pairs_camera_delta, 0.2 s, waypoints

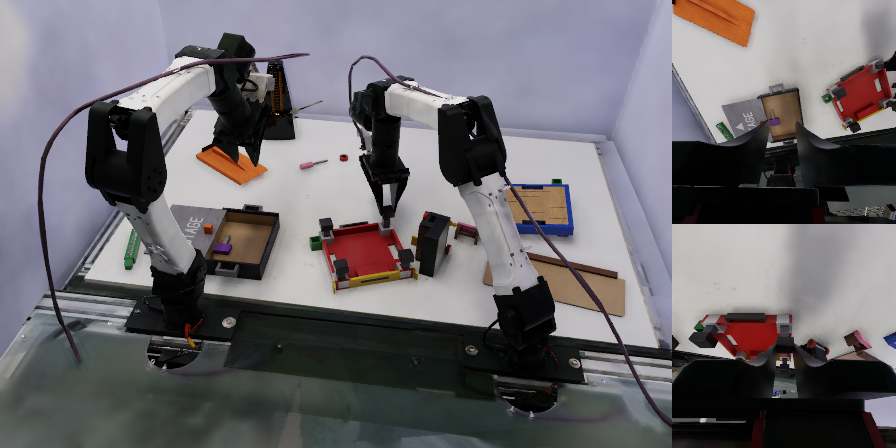R 108 -38 1299, 0 78 62, 97 -14 18, 25. L -179 -137 1215, 18 38 91, 94 20 -28, 40. Camera 863, 0 -77 -63

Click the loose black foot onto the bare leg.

R: position x=-1 y=+2 z=+1 rotation rx=+0.8 ry=-0.5 rz=-0.3 grip=-15 | L: position x=-1 y=+0 z=+1 rotation rx=+0.1 ry=+0.0 rz=+0.0
